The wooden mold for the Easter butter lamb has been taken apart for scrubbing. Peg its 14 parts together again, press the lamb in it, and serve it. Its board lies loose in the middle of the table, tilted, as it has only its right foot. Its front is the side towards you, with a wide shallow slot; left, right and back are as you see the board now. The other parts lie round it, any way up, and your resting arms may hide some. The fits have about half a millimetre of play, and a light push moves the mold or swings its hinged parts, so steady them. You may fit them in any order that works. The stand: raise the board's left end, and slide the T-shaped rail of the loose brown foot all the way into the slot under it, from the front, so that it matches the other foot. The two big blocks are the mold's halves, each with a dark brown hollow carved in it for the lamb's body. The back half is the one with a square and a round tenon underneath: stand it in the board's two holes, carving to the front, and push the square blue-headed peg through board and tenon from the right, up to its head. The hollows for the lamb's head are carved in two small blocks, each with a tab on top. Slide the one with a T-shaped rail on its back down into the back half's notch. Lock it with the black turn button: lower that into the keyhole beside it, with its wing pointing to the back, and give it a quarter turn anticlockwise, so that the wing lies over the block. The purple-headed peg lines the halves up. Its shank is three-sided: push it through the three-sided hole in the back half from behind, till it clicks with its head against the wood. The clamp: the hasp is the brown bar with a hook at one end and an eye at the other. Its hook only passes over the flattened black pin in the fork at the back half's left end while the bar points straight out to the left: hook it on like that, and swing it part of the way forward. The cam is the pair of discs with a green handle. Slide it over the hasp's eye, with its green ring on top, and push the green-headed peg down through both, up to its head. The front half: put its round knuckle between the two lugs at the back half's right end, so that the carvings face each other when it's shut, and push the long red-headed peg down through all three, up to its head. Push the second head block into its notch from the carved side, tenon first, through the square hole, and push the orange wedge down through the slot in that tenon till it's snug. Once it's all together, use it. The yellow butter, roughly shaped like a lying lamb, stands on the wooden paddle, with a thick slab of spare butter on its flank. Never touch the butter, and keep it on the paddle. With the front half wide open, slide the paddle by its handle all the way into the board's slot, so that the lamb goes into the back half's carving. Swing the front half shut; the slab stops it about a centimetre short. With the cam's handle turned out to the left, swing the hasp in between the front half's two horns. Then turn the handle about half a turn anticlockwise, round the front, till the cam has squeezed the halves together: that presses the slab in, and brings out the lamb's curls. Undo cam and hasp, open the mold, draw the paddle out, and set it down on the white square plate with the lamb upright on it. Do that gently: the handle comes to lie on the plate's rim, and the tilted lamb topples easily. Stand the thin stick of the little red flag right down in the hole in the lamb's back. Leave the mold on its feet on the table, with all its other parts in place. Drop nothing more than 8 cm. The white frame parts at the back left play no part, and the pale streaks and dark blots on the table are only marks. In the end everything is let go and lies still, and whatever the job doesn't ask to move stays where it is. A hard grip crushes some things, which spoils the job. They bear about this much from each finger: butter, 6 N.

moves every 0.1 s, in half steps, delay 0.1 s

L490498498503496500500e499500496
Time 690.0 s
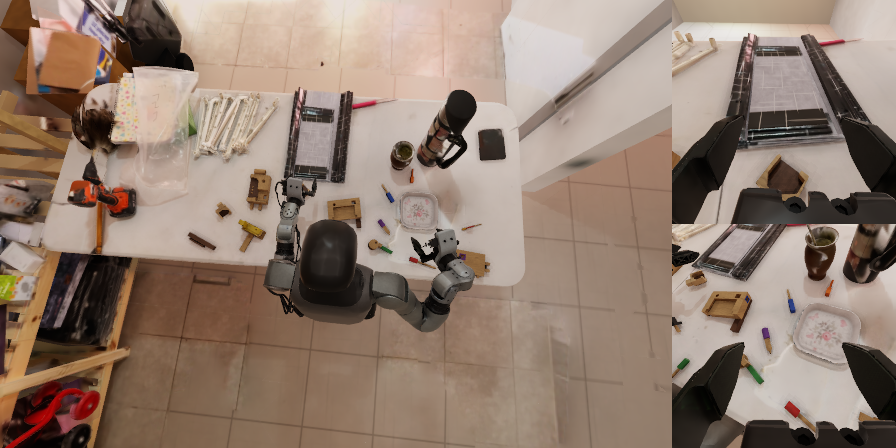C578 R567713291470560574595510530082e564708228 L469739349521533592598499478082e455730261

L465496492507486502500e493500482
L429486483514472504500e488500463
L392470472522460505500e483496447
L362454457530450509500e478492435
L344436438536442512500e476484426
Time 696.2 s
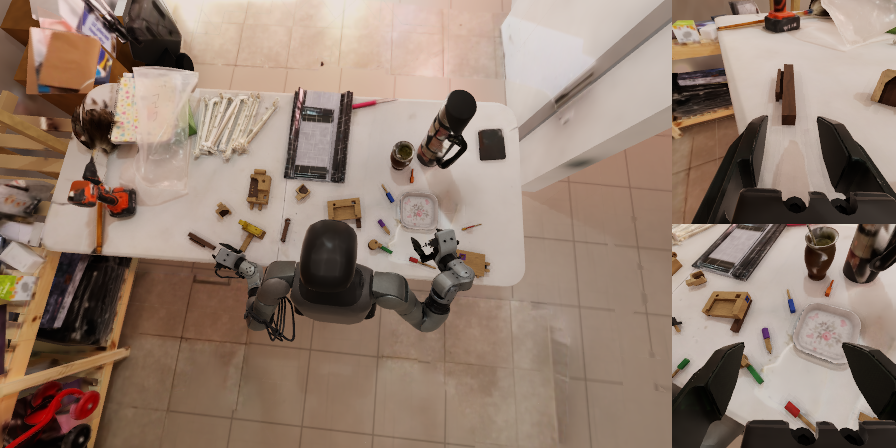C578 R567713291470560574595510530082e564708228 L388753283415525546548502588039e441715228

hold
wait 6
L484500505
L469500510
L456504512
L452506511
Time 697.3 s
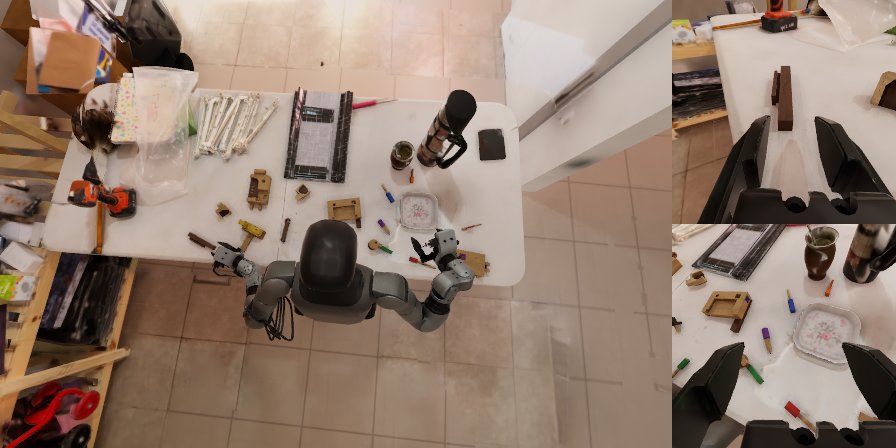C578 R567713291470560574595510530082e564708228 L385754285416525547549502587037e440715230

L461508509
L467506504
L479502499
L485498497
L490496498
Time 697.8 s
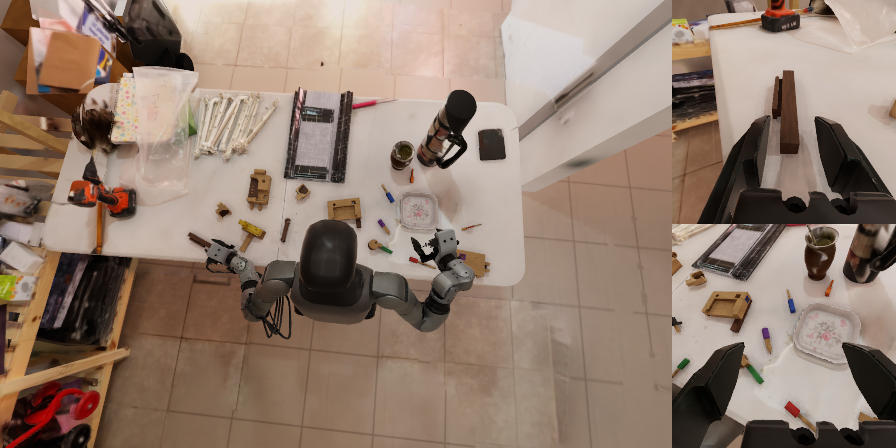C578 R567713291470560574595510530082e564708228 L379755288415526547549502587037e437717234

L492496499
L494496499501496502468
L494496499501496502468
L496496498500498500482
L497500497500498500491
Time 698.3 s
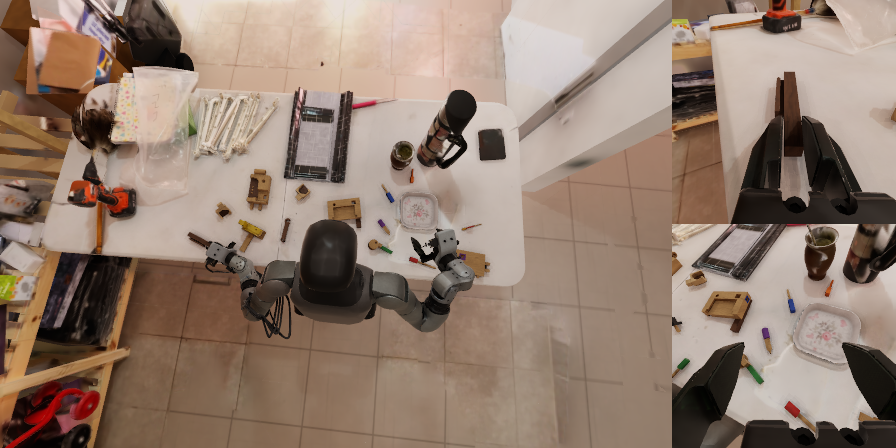C578 R567713291470560574595510530082e564708228 L379755288415525546548502588015e437717235

L499498498500500500491
L500498500500500500491
hold
hold
hold
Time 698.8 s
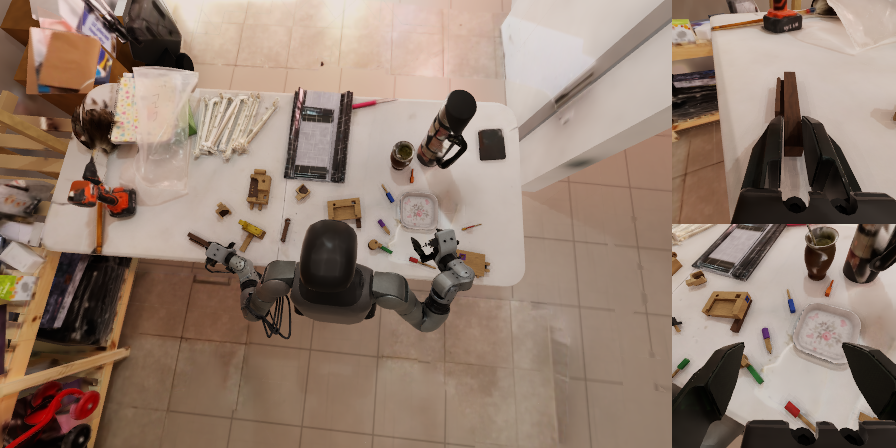C578 R567713291470560574595510530082e564708228 L378755288415526546548502588015e437717234

hold
R476516509497480500468 L502474499
R454532519494460499468 L502446499
R435546537495440497481 L489434506506502501490
R428554551496430495500e531484534 L479438515510502502490
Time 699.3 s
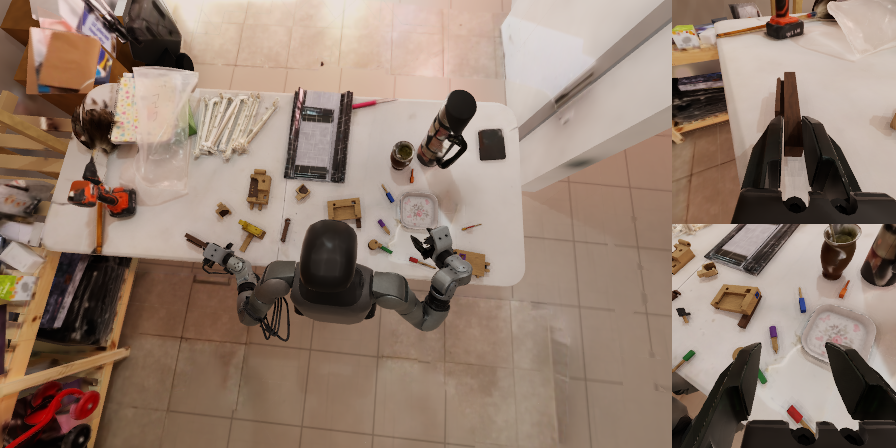C578 R564716292463561570591511539053e565708228 L378751286415526545547504588015e436714232

R430562572500428490500e542480561 L460454514513502503490
R427564588504426489500 L449466513514502504490
R423566593503428487500 L460484504508500504490
R423572586496430483500 L477494498
R412576566489430480500 L492496496
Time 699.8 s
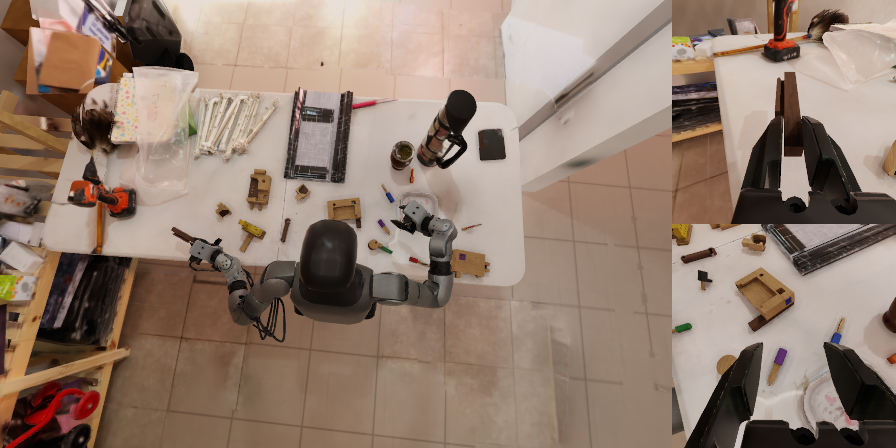C578 R546728312435565540554502584050e571706249 L371742289415521549549498587015e432711232

R404576550486428480500e473486632 L496494501
R395570539488430479500e454484625 L496496501
R392562536491434476500 L497496500
R407546534498448476500 L497496500
R426530539508460475500
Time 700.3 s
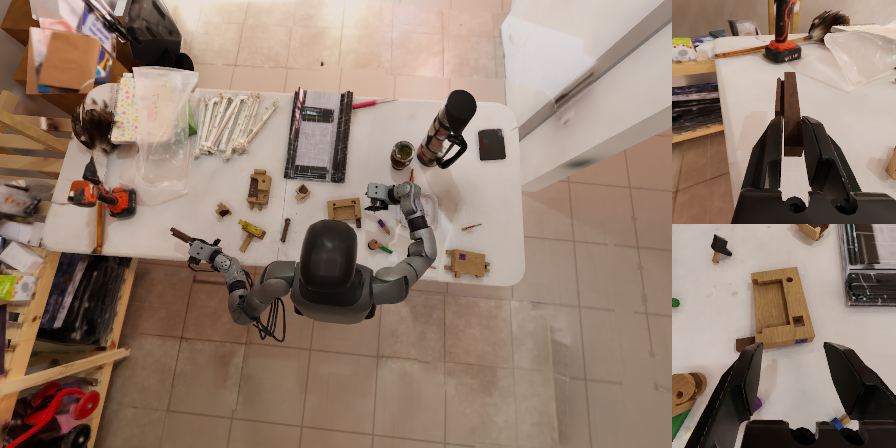C578 R523741324435576502505502600050e563704277 L370741289415520548549498587015e432711233

R462512526507478484500
R486502514505490493500
R499494508504496499500
R495486509506496501500
R492486509506496501500
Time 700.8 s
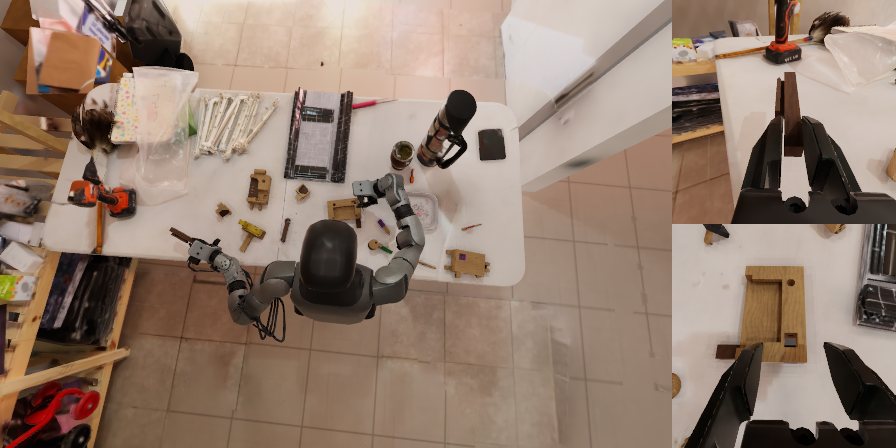C578 R517746327442581495493501600050e555703285 L370741289415520548549498587015e432711233

R492484509506496501500
R492488506
R495492504
R497494503
R498496501
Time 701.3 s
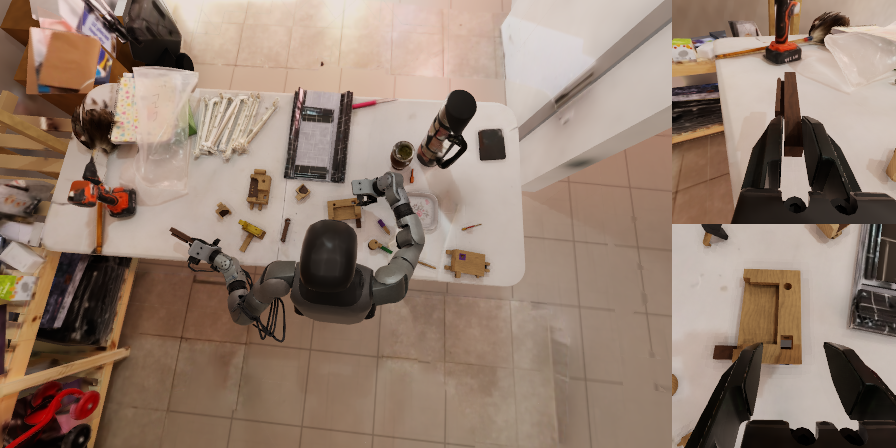C578 R516744328442581496491499600050e555702285 L370741289415520548549498587015e432711233

hold
hold
hold
R492518496499502498500
R483536495496504495500
R475552492496504495500
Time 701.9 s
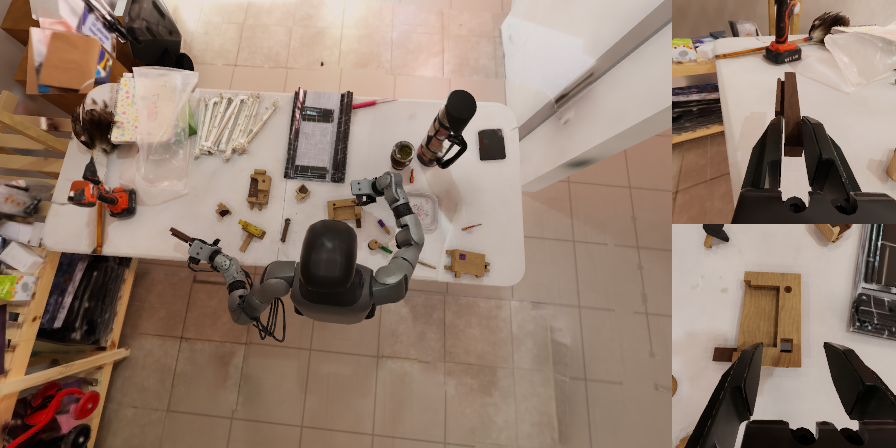C578 R515745328442581495490499600050e554703286 L370741289415520548549498587015e432711233

R475558492495504497500
R479548494
R486538496
R495524497
R497516497
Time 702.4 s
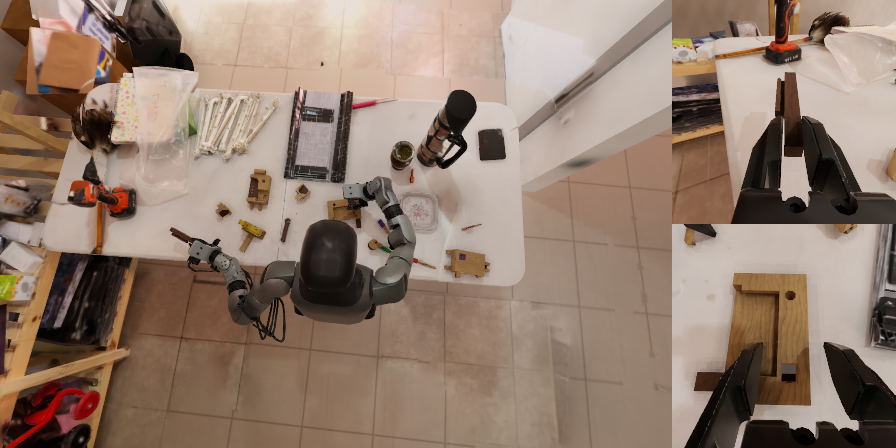C578 R509753327443582495492501600050e550706286 L370741289415520548549498587015e432711233

R500510497
R500508497e505494503
R500506497499500498464e507494502
R499504496497500500464
R499504496498500501478
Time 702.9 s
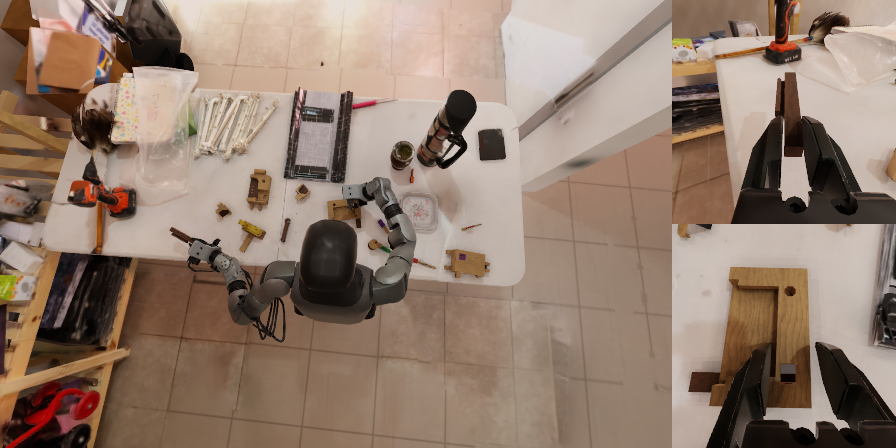C578 R509755327444583495492500600032e549705287 L370741289415520548549498587015e432711233

R500504497500502500487
R500502497500502500486
R500502497500500500486
R500504497
hold
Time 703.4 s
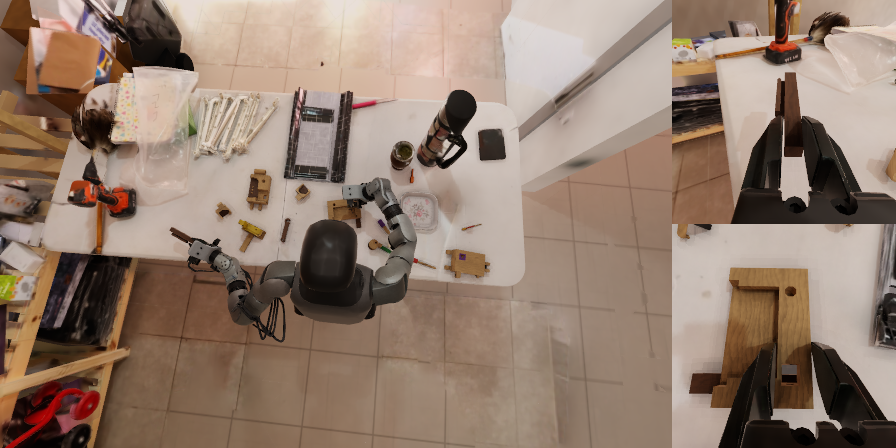C578 R509755327444583496492500600028e550705286 L370741289415520548549498587015e432711233

hold
hold
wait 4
R505472522499510508490
R508442545498520517490
R521410586502542524490
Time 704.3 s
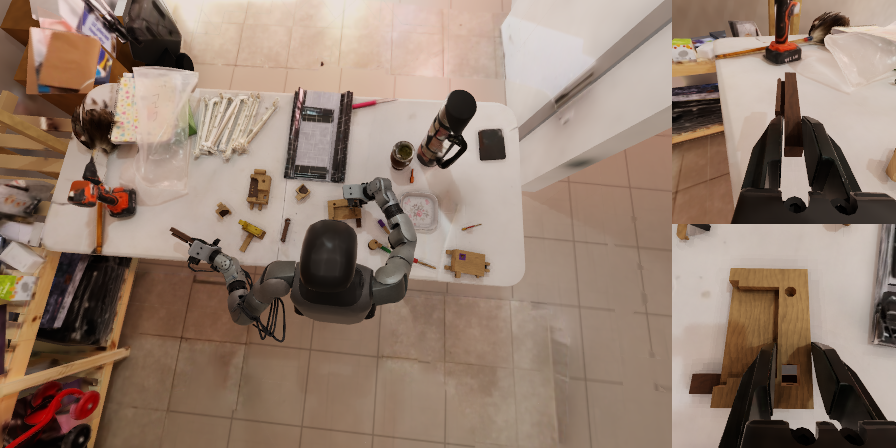C578 R510754328442582496495501600028e549704287 L370741289415520548549498587015e432711233

R530392617509556526490
R523412608508558519490
R506434587506552513490
R495460548503528507490
R496472527504512505490
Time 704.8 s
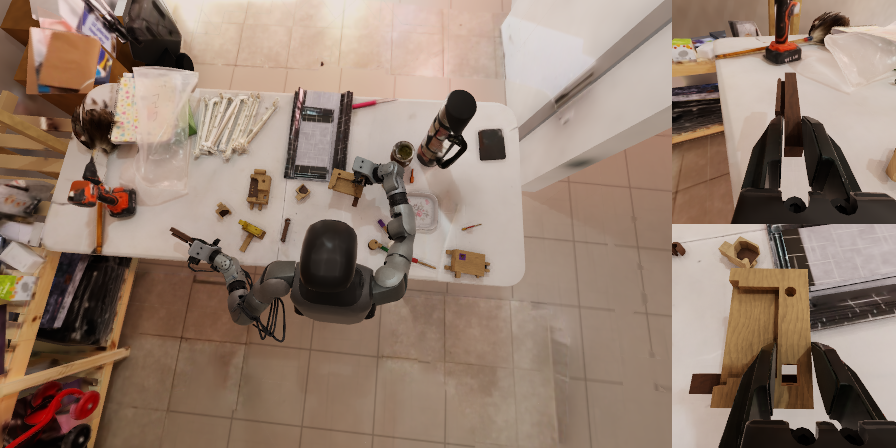C578 R514739348436574521532500595028e548697292 L370741289415520548549498587015e432711233

R499480511
R495478509505500503490
R493476511507498502490
R495478509507498502490
R496482508
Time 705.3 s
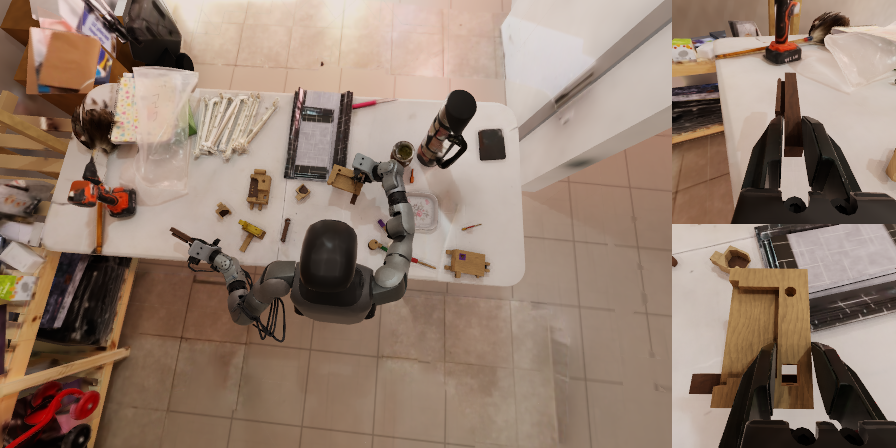C578 R514738349436573523535501594028e547697293 L370741289415520548549498587015e432711233

R497488505
R498492504
R498496501
hold
hold
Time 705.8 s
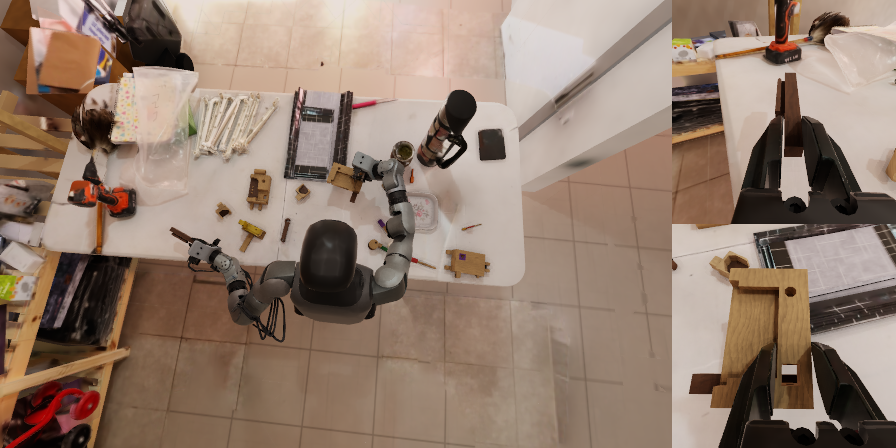C578 R513736350436573525535499594028e547696293 L370741289415520548549498587015e432711233

hold
hold
L486468521507494505490
L472436545513490513490
L464400563519484518490
L464384563521480519490
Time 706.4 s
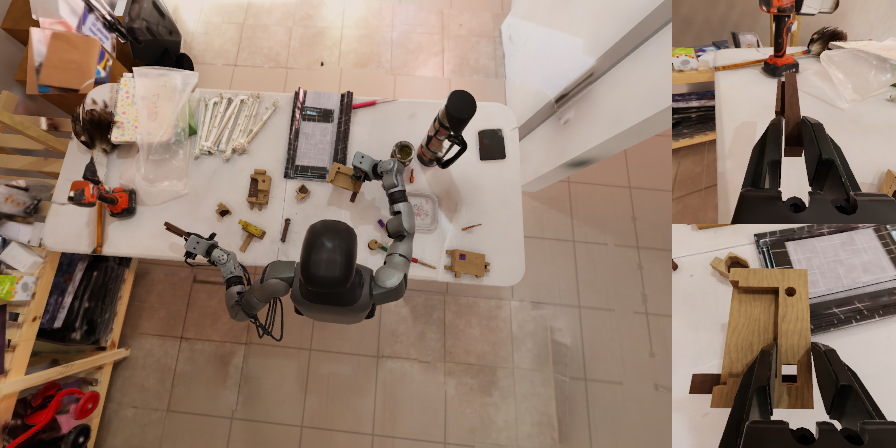C578 R513736350436573525535499594028e547696293 L367734295412513546546495589015e429710236

L474370557522474518490
L483364552524470517490
L510366551519466518490
L532370552514464517490
L572398560498470520490
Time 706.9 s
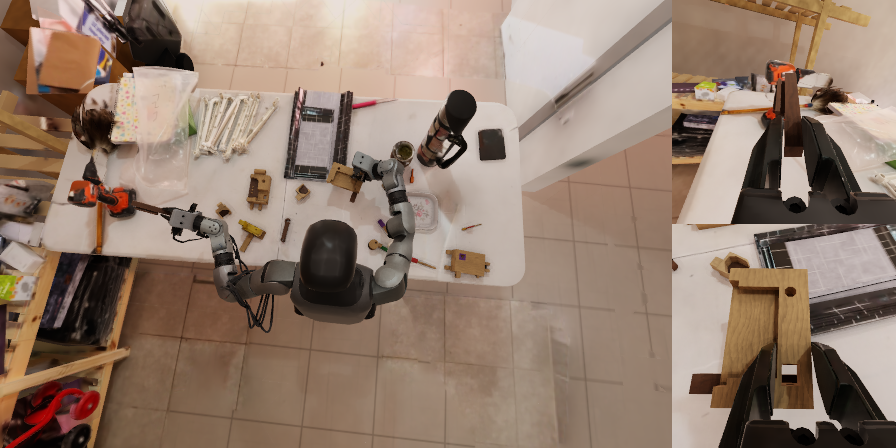C578 R513736350436573525535499594028e547696293 L364704308404494526527485595015e422707251

L600430566482476522490
L622464568466488528490
L632482568458494534490
L637502567451504537500e555564561
L641504566450512543505
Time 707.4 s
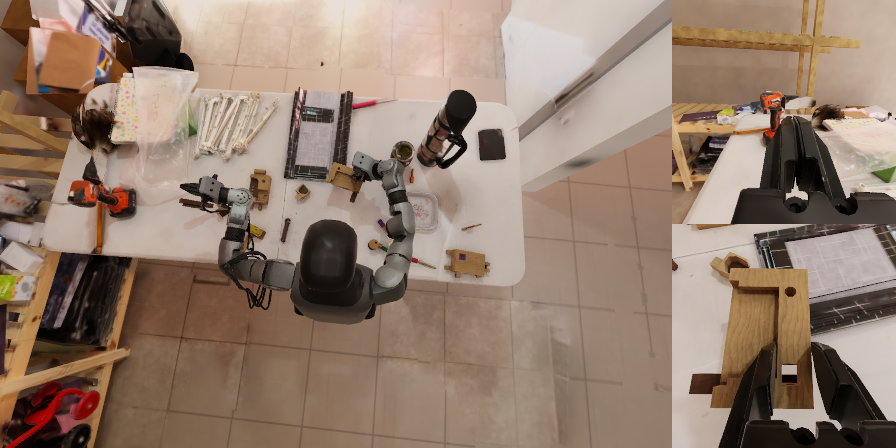C578 R513736350436573525535499594028e547696293 L387692323403482517517503598000e423706268

L500500500500500500505
L500500500500500500505
L496496498504498499505
L524490514497504505505
L512492508500502503505
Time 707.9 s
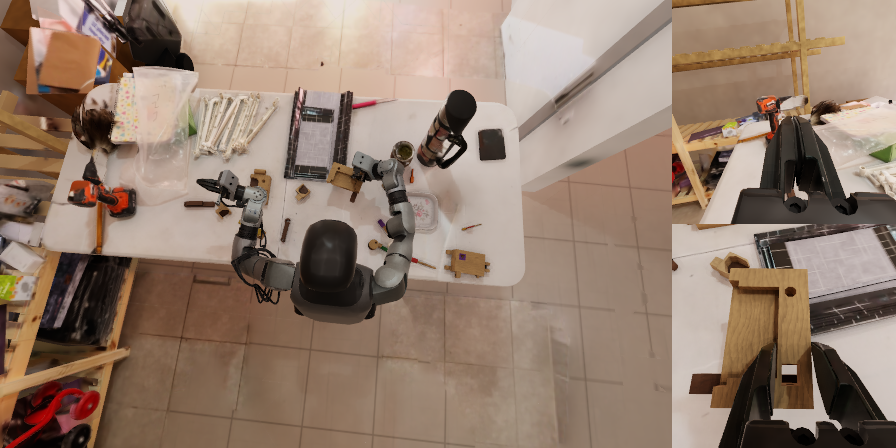C578 R513736350436573525535499594028e547696293 L394694326405477521518516597000e428712272

L508492507501502502505
L508494507501502502505
L507494505501502502505
L505494503501502502505
L503496503501500502505
